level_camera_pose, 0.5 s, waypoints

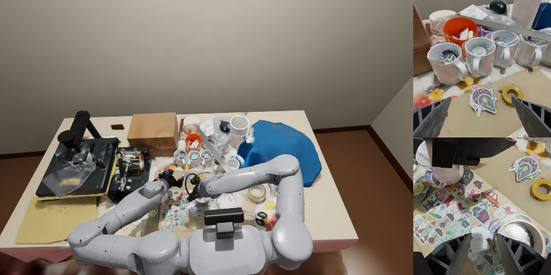R -102 1072 459, -40 89 23, 71 15 68, 27. L -195 1079 578, 35 59 73, 90 0 -43, 69. Camera 1214, -2 79 62, 100 3 0
R474768365460589523571515568027 L451770395535559573590500457069

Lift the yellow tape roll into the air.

R503763367484598487576521562028 L470789398566553553563499422070
